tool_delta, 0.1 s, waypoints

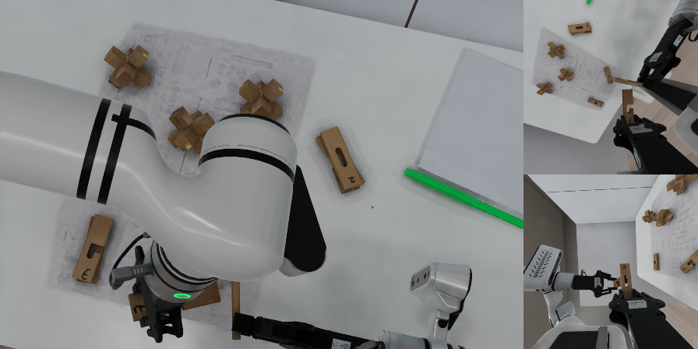R -17 723 58, -98 -3 21, -2 100 1, 27. L -114 689 77, -33 94 -9, 27 0 -96, 27. Camera 949, 0 96 29, 100 0 0

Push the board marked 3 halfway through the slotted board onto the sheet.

R500500500500500500473 L509504494496499497474
